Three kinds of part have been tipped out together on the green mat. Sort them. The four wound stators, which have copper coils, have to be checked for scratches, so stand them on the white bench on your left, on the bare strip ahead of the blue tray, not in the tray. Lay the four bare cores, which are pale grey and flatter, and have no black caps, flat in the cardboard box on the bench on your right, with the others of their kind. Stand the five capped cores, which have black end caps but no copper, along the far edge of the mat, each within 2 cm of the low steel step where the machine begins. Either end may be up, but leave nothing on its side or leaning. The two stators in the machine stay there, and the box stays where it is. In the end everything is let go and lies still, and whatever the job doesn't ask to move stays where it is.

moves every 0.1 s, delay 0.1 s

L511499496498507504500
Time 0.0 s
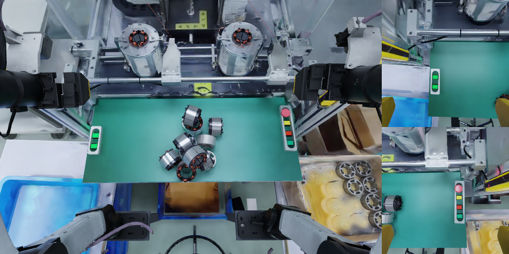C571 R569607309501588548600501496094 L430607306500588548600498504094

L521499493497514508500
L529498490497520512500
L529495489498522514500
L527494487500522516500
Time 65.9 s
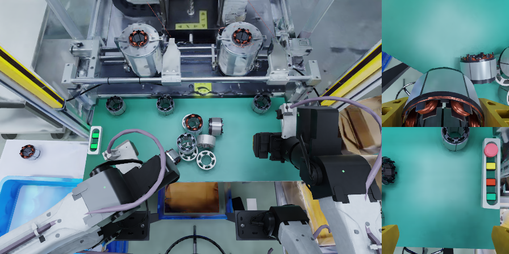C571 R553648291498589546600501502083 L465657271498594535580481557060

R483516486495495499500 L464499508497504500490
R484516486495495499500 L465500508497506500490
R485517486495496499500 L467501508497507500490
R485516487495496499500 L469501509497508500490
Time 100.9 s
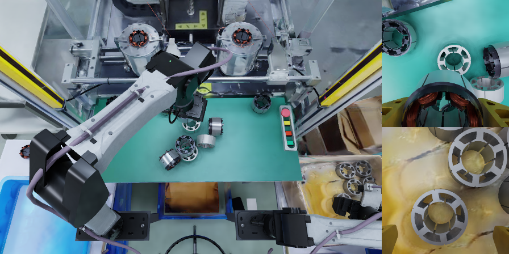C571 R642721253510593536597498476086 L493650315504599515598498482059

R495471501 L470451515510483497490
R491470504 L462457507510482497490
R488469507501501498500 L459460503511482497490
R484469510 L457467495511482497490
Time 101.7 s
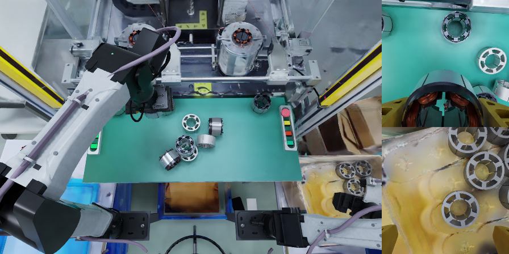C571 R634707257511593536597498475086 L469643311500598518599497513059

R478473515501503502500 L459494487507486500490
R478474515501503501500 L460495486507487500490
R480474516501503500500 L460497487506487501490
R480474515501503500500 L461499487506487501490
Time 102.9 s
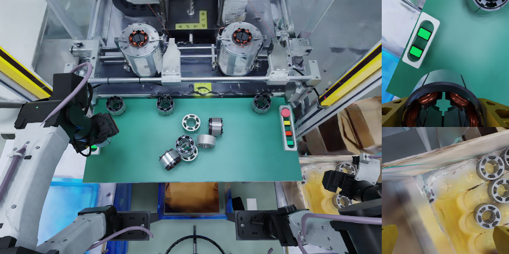C571 R617685271512592537596498472086 L431657295492598517585497553059

R480481511501504500500 L466509491504493501490
R480482510501504500500 L466510492504493501490
R480482510501504501500 L466511492504493501490
R480484509501503501500 L466512493504493501490
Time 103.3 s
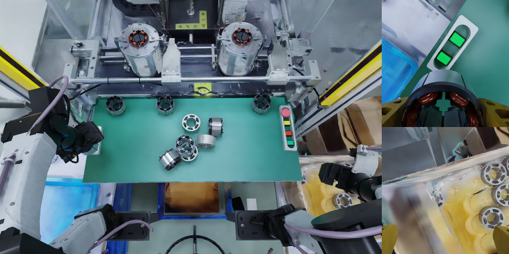C571 R613680274514592538596498471086 L421663291491598517578497562059

R481484509501503501500 L467514494502493501490
R481484509501503500500 L468517494501494501490
R482483509501503500500 L468520495501493500490
R483483508501504500500 L468521495501493500490
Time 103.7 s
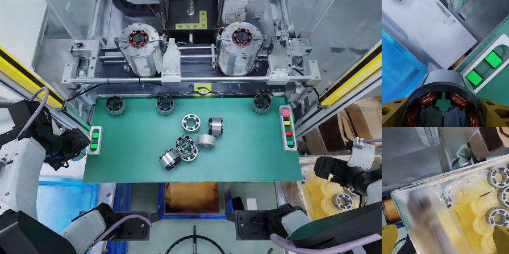C571 R607675278513591538595499470086 L409669288488598517571497571059

R484483508501504500500 L469521496501493500490
R486482509502504499500 L470522498501493500490
R487481509502504499500 L470523499501492501490
R489480509502503498500 L470525501501492501490
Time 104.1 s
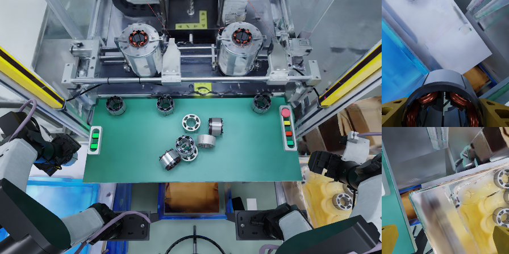C571 R600671281513592538595500469086 L398680286486598515562497579059

R490479510502503498500 L471525501500491500490
R492476511503503497500 L472526503500491500490
R492476511503503497500 L471526506500490501490
R492477510503504497500 L469524512502489502490
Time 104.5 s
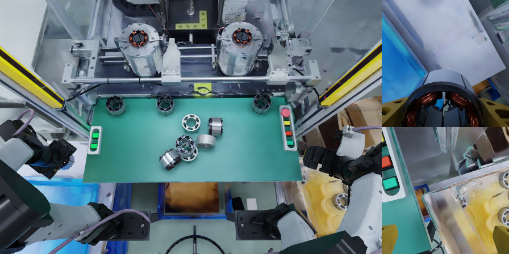C571 R596667283513592538595500468086 L392690285487598512555497583059

R492477509503504498500 L467522515502488503490
R492477508503504498500 L464520519503488504490
R493477509504503497500 L463520520503487504490
R493478509504503497500 L464521520502487504490
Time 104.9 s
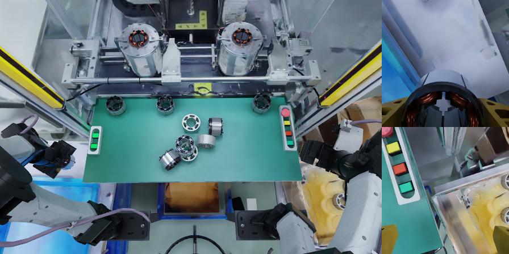C571 R592662286513591538595500467086 L385703288488599510547496588059

R492478508504503498500 L465523519501487505490
R492479508503503498500 L466524520501487505490
R493478508504503498500 L466524520501487505490
R493479508504503498500 L468524520501487505490
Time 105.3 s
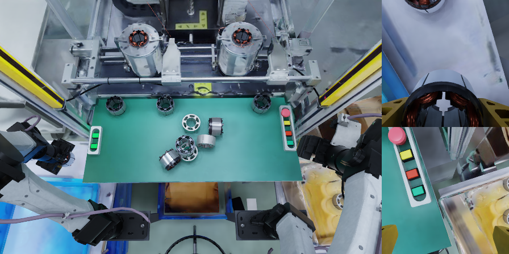C571 R589659288514591539594500467086 L379713292488599509539497592059

R493479507504503497500 L468525519501488505490
R496483505503502497500 L474513515501491505490
R497483504503503498500 L480513511501493506490
R496483504503502498500 L483513509501495506490
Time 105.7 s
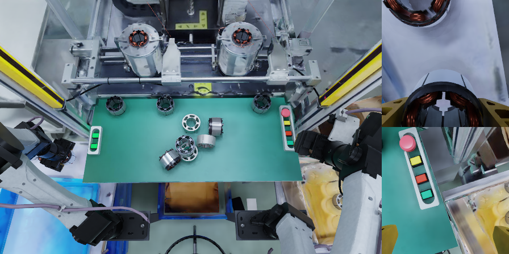C571 R587656289514591540594500466086 L374724295487599507530497595059

R496484505503502498500 L484513508501496505490
R495483505504502498500 L487509506500497504490
R494482505504502498500 L486504508501498505490
R494480505504502498500 L484501510502498506490
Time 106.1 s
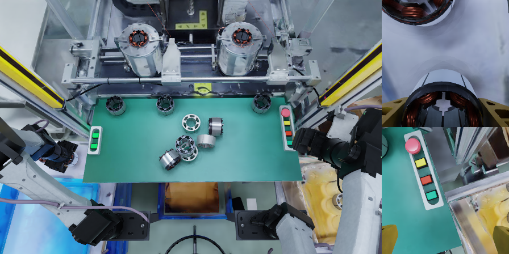C571 R585654291514590540594501466086 L375730295487599506529498596059

R494480505504502497500 L484500510501498506490
R497483504504502497500 L485499508501498505490
R497484503503502498500 L485499508501498505490
R497484503503502498500 L485499508501498505490
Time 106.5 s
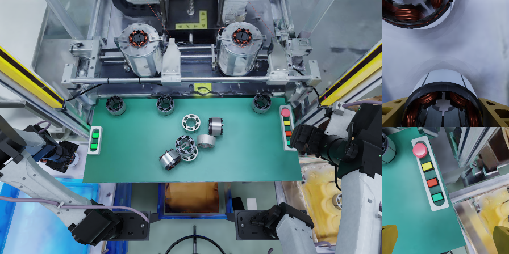C571 R583652292514590541594501466086 L374732295486599506529498596059

R497484504503502498500 L485499509501498505490
R496485503503502498500 L486500508501498505490
R496485503503502498500 L486501508501498505490
R497486503503502498500 L486501508501498505490
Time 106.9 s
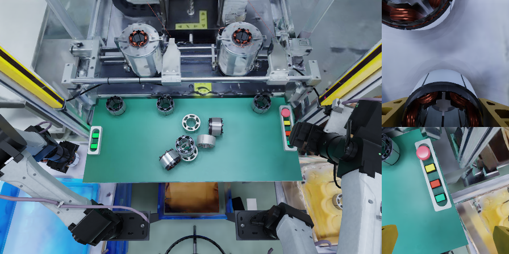C571 R581650293515590541594501466086 L373733296485599507529498596059

R499487502503502498500 L488501507500498504490
R500489501503501498500 L489501506500498503490
R500490500503501498500 L490500505500498503490
R500490500503501498500 L491500504500498503490
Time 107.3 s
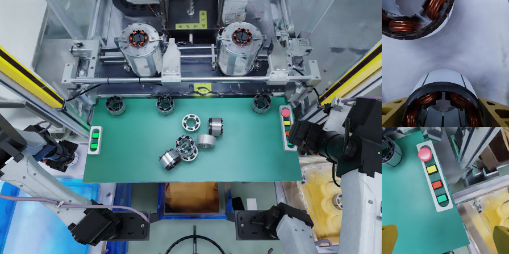C571 R581649293515590542594501465086 L372733296484598507528497596059

R500490500503501498500 L492500504500498503490
R500491501503500499500 L493500503
R501494501 L495500502
R500498500 L497500501
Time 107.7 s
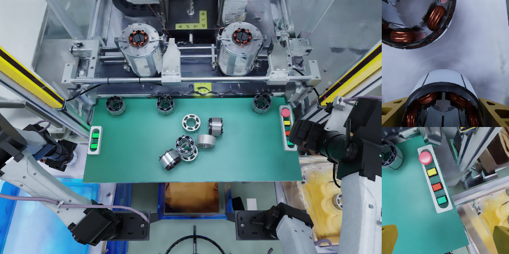C571 R581647294517588544593500464086 L371733297483598507527498596059

L498500500
hold
hold
hold
L499500500500500500527
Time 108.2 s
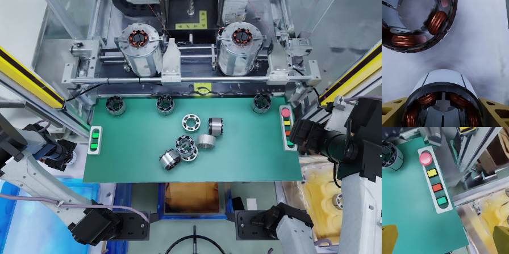C571 R581646294517588544593500464086 L370733297482598507526498596059

L499500500500500500527
L500500500500500500523
L503501499
L504501499
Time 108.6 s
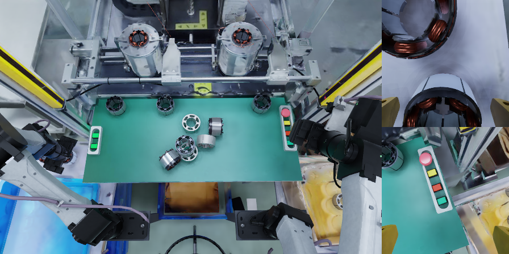C571 R581646294517588544593500464086 L369733298481598507526498596085

L504501499
L503501499
R485501501499501501500 L502487501501500500500
R471502502498503502500 L500474503502501501500
R463501502497506502500 L501460501503501502500
R465501501497510502500 L497446503504501503500
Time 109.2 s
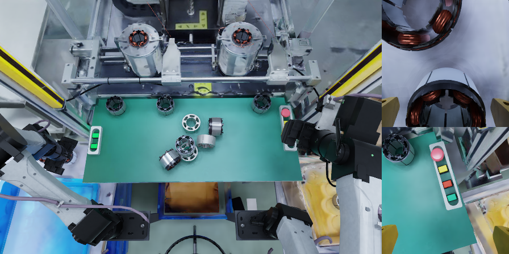C571 R573647294513589543595501469086 L371731296482598506526499597085

R468500502498513502500 L491446495504502504500
R470500503499514502500 L488454485504504503500
R470501503499514501500 L488464472502505501500
R470501503499515501500 L488470465501507500500
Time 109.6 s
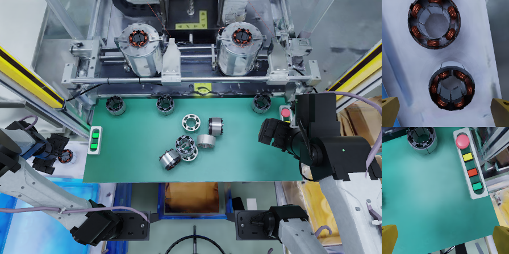C571 R558648294511592538594502467086 L368717292479597508526498597085

R471500503500515501500 L489472467501509500500
R472500503500515501500 L490471468501510500500
R472500503501514500500 L491471469502511501500
R471501504501513500500 L491471469502511501500
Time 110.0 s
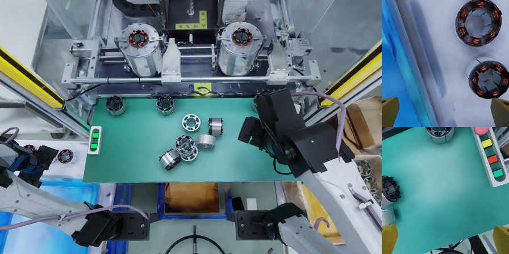C571 R545648293512593535592502461086 L364711279480598507529499596085

R471501503501513500500 L491470469503512501500
R472501503501513500500 L490469470503513502500
R472501503501512500500 L492466472504514503500
R472501503501511499500 L495463473504516504500
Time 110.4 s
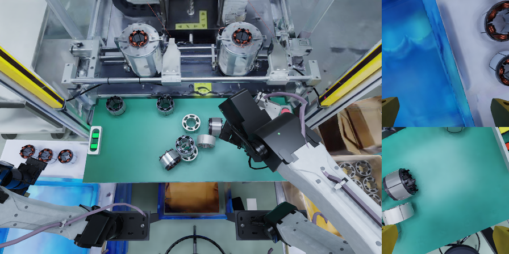C571 R536648293513594532590502456086 L361704268481598508534499594085

R483501503501510499500 L499471484504514503500
R483501503502509499500 L506469492504515504500
R480501502502509499500 L514467496504516504500
R475502502501508499500 L522461502504517504500
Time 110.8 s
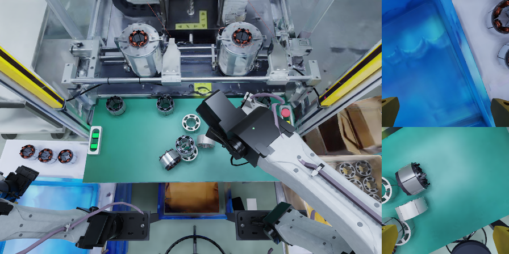C571 R526648293515594530587502451086 L361695261481597512545498589085

R477503502501508498500 L524459508505517506500
R483502502501507498500 L523467511505515505500
R485502502502507498500 L526471515504514504500
R485502502502506498500 L532472520504515503500
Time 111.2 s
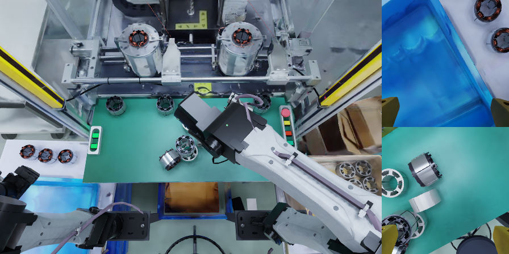C571 R519649292516595528585502447086 L367684261477596516554499584085

R484503502502506498500 L536470523504515504500
R490503503502505498500 L525476518505512504500
R489503502501505498500 L525478518505511503500
R486502502501505498500 L531479519504512502500
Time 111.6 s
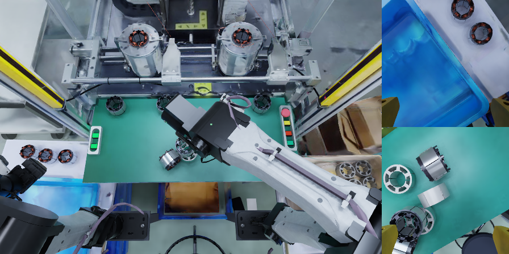C571 R515649292516595527583502444086 L375677266476595520563499578085

R484503502501504498500 L533478520504513502500
R481504501501505498500 L531476521505512503500
R479504500501505498500 L533477520505511503500
R477505500501505498500 L536478520505511502500
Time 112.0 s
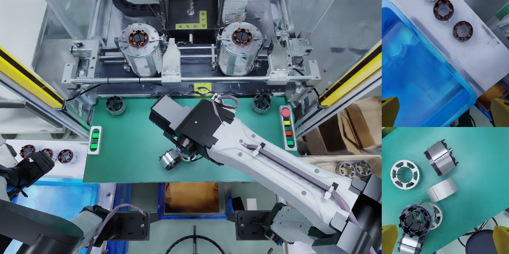C571 R508649292516595527582502442086 L384670273476594525572500569085

R477506500501506498500 L535477519505511502500
R478506500501506498500 L535478518505510502500
R478506500501506498500 L534478518505510502500
R479506499500506498500 L533476518506509502500
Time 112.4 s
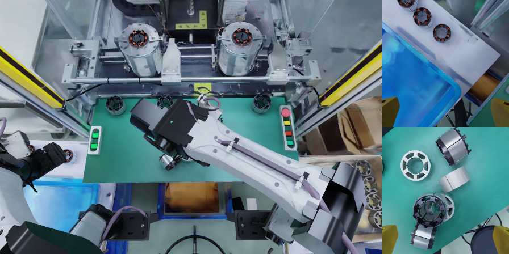C571 R500649292518595526580501440086 L395663279478593531581499559085

R479507499500505498500 L532476517505509502500
R480508499500505499500 L530473518506509502500
R481509499500505499500 L528470519507509503500
R488509499500504498500 L516475514507505504500
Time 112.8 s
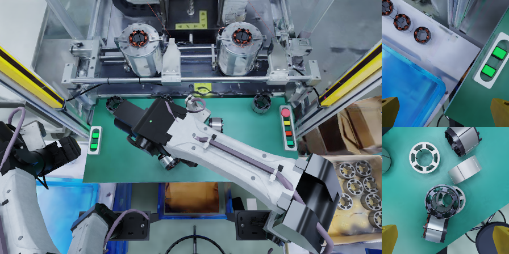C571 R494650291518595525578501437086 L405658283482592535586498550085

R492512500500503498500 L515476512506504503500
R496514500500503498500 L516478510505505503500
R496515500500502498500 L518477512505506503500
R497514500 L511480509505504503500
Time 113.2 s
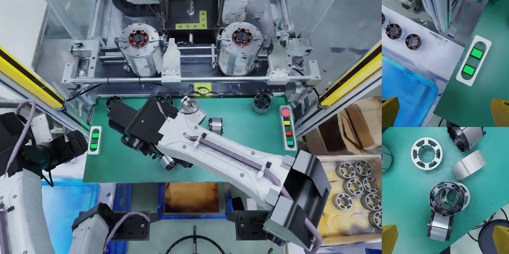C571 R492651292519595524576501436086 L411654287484591539590497544085

R499515500500501497500 L509482508505502502500
R500515499500501497500 L509483506505502502500
R501516499499501497500 L509483507505503502500
R503517498499501496500 L508483506505503502500
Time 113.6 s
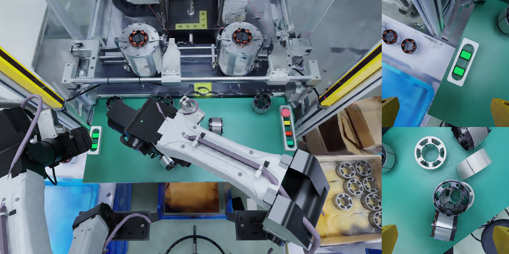C571 R491651292517595525576503435086 L414651289484590541591497541085

R504518498499501495500 L508484506504503502500
R505519498499501495500 L508484505504503502500
R505519498499501495500 L508483505504503502500
R505518498499501495500 L506484505505502502500
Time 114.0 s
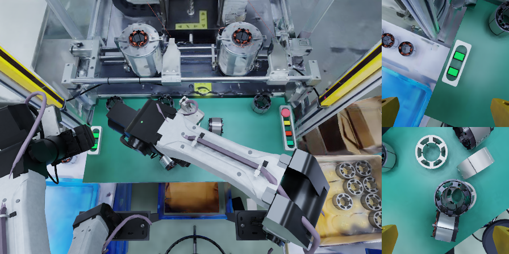C571 R490653292517595525576503435086 L417649290486590542592497538085

R505516498499501495500 L504486504505501502500
R505515499499501495500 L502488503504501502500
R505515498499501495500 L502488502504501502500
R505515498499501495500 L502489502504501502500
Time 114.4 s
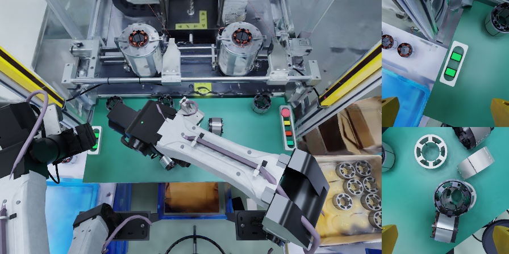C571 R491654292518595525576502435086 L418649291485589543593497538085

R504512499499501496500 L502489502504501502500
R502506500 L501490502503501501500
L500494501
hold
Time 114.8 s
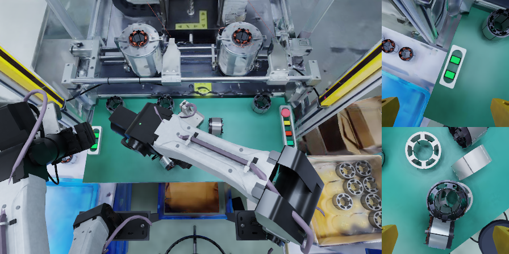C571 R492657292521595523576499435086 L418646291484588546593497537085

hold
hold
hold
R501511500500500500506
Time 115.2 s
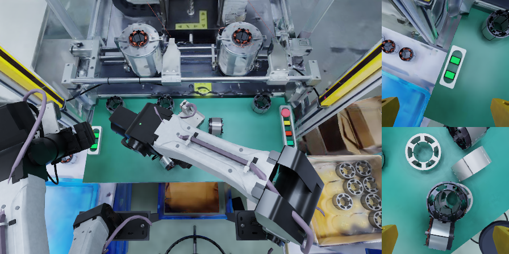C571 R492657292521595523575499434086 L418646291484588546593497537085

R502522501500500500506
R505529501
R506529502
R506520502
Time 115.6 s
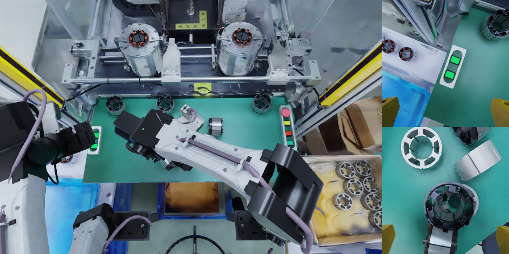C571 R492665292520595524575501434091 L418646291484588546593497537085

R507516504
R505514505
R506515506
R507512505
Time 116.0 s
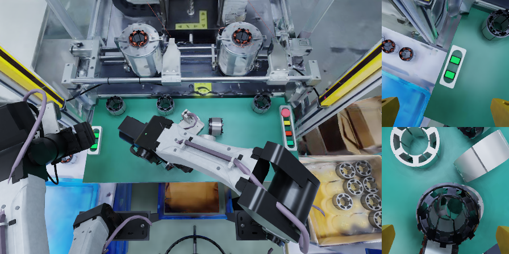C571 R492670292520595525576501435091 L418646291484588546593497537085

R507510506
R506508506
R506508506
R507509506
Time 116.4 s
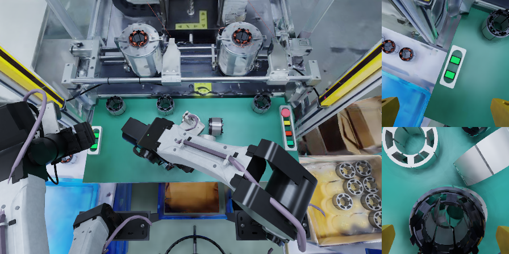C571 R492674292520595524576501435091 L418646291484588546593498537085

R506509506
R506507506
R506504505
R505502505
